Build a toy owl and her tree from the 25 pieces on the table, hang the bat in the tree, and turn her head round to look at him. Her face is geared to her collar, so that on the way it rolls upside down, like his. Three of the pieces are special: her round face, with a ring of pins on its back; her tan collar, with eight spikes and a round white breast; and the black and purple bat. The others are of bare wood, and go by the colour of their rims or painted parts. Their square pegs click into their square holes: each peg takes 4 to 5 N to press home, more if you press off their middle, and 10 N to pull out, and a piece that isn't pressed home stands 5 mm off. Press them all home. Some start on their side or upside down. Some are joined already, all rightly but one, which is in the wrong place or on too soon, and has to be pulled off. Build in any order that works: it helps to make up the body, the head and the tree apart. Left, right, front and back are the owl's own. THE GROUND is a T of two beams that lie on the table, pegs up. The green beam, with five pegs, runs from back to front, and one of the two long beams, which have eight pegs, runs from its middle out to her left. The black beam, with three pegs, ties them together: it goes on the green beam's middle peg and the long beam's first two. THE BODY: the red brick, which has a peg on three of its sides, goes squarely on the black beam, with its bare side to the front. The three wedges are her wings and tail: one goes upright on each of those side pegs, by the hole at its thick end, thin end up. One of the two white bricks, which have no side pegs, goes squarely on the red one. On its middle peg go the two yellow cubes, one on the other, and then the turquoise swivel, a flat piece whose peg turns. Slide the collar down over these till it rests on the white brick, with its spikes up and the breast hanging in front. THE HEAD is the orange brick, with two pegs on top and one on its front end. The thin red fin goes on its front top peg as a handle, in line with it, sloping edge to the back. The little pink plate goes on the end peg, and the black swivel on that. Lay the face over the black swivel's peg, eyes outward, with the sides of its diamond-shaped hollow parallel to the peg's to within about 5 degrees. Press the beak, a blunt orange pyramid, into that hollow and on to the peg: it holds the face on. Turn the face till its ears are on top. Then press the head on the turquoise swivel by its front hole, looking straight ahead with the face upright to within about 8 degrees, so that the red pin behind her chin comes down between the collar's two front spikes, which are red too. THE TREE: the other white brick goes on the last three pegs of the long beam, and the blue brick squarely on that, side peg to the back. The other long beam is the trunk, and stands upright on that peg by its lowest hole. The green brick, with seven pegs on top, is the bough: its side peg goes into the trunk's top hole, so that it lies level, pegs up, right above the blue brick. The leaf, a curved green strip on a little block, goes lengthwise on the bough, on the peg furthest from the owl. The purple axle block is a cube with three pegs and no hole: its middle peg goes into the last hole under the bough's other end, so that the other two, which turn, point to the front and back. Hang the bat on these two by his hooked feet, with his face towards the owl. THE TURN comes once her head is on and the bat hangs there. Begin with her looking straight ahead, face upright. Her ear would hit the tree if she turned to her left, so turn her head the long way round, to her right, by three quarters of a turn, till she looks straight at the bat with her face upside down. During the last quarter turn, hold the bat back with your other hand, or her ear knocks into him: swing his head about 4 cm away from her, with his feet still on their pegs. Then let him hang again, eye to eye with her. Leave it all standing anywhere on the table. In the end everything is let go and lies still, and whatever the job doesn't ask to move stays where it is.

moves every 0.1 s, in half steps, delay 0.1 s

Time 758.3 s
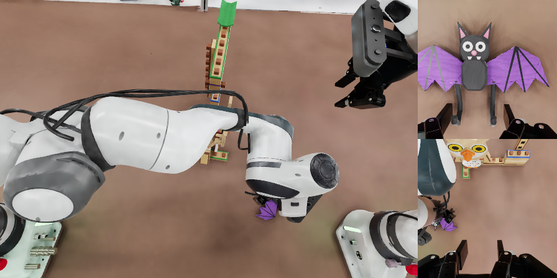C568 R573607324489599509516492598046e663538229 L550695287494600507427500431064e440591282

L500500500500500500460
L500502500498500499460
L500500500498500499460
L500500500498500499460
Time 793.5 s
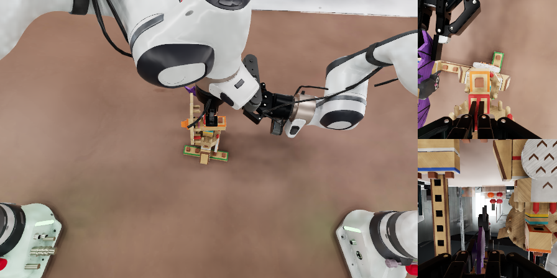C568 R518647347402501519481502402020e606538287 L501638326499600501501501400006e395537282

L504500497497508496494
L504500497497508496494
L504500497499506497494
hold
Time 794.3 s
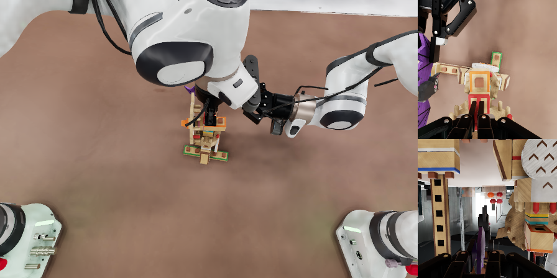C568 R518647347402501519481502402020e606538287 L501638326500600500497500400006e394537283

R499500502500500500480
R499500502500500500494
R499500502500500500494
R499500502500500500494
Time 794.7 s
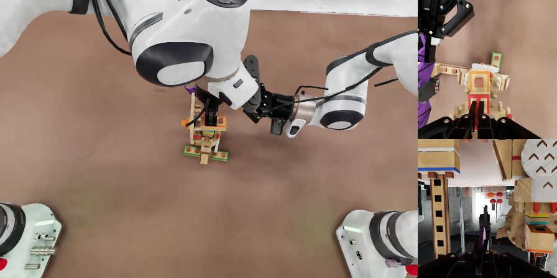C568 R518647347402501519481502402006e606538287 L501638326500600501497501400006e394537283

hold
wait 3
R499500502504500500494
R499500502507500499494
R499500506516500499494
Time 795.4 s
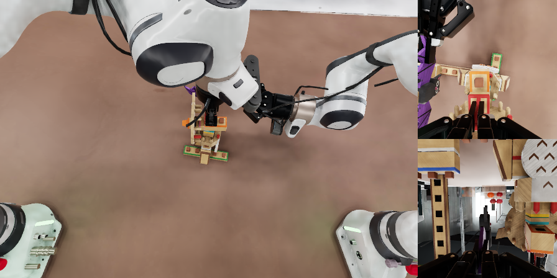C568 R518647347402501519481502402006e606538287 L502638326501600501497501400006e394537283

R501500512524500496494
R501498516533500496494
R501498521538500494494
R501498525543498494494
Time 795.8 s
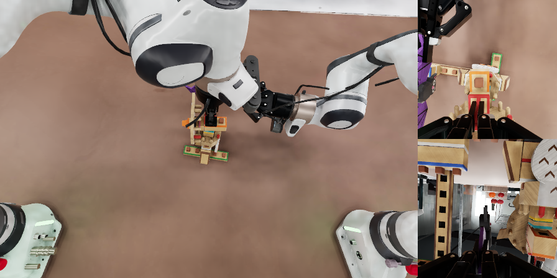C568 R518647348402501519481513403006e606538287 L502638326501600501497501400006e394537283

R501498525544498492494
R501500521534498494494
R500502520531500495494
R500502520534500494494
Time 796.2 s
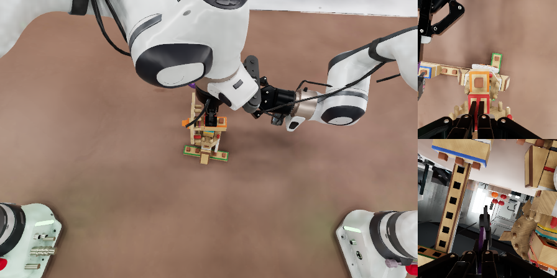C568 R519646351402500519482531407006e607538287 L502638326501600501497501400006e394537283

R499502517529498496494
R499502517529498496494
R499502517527498495494
R497504516524500496494
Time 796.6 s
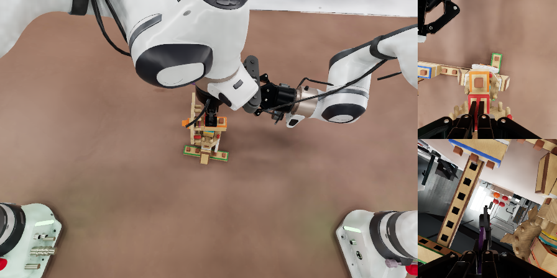C568 R519645353402500519482544412006e607538288 L502638325501600501497501400006e394537283

R498504514520500496494
R498506510514498498494
R497508507510498498494
R497508507507498499494
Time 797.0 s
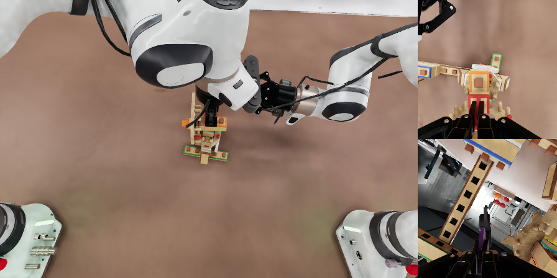C568 R519644354402499519483551416006e607538288 L502638325501600501497501400006e394537283

R495508506
R495508506
R496508505
R495508502
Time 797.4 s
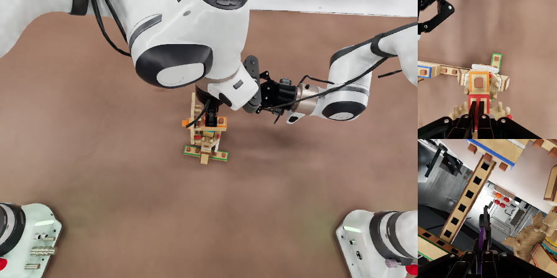C568 R519644354402499519483553417006e607539288 L502638325501600501497501400006e394537283

R496506500
R498504499
R500502500
hold
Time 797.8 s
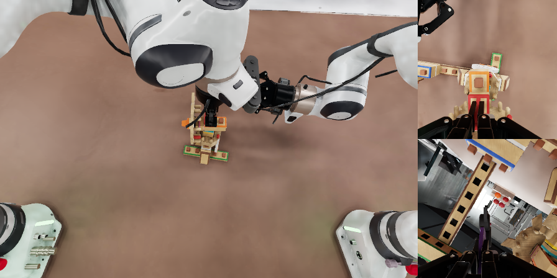C568 R519645355402499518484553417006e606539289 L502639325501600501497501400006e394537283

hold
L498500499500506500494
L498498499500512500494
L498498499500528500494
L499498502500544500494
L499498502500560500494
L499498502500572500494
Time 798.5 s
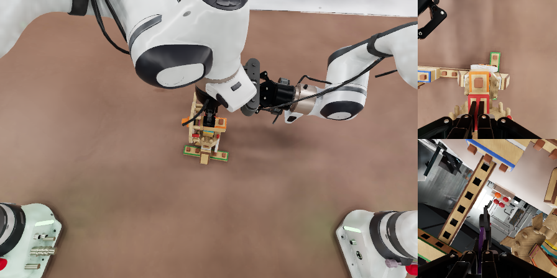C568 R519645355402499518484553417006e606540289 L502639325500600501486501401006e394537283

L497498501500580500494
L497498501500582500494
L499500502500584500494
L499500502500584500494
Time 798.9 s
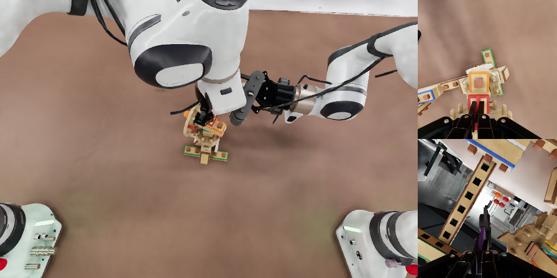C568 R519645355402499518484553417006e606540289 L501638325501600501451501413006e394536283

L500500504500584500494
L500500504500584500494
L502500505500584500494
L502500505500584500494
